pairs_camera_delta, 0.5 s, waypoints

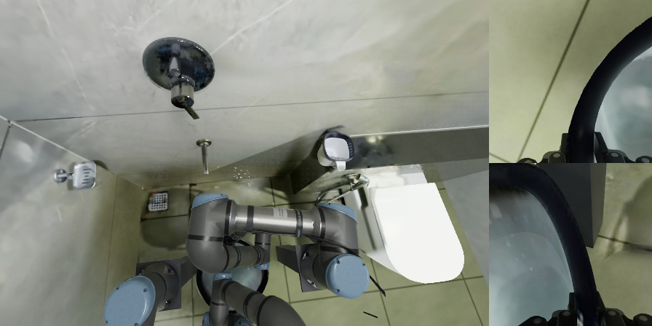R -121 447 1111, -46 61 64, -48 -78 40, 18. L -4 730 1016, 0 40 92, -51 -79 34, 27. Camera 1489, 5 -33 -94

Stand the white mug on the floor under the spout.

R: position x=+1 y=-11 z=-33 grip=+34 | L: position x=+1 y=-13 z=-33 rotation rx=+0.0 ry=-0.1 rz=+0.0 grip=+26
